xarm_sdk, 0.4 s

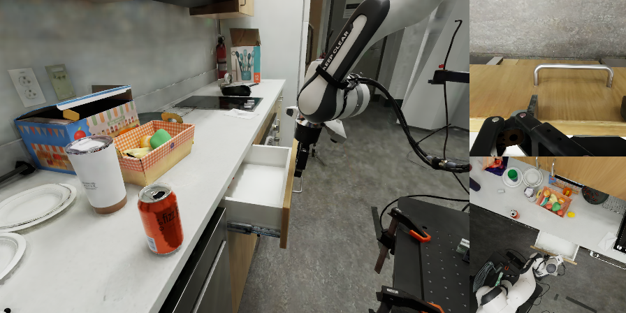R 495 -171 139, 12 2 -99, -29 96 -2, 88. Camera 294 497 543, 50 -73 -46, -84 -55 -4
arm.set_servo_cartesian([494.6, -171.4, 139.3, -179.0, 6.9, -162.8])
arm.set_gripper_position(850)

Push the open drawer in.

arm.set_servo_cartesian([589.8, -146.5, 131.2, -177.9, 12.1, -162.9])
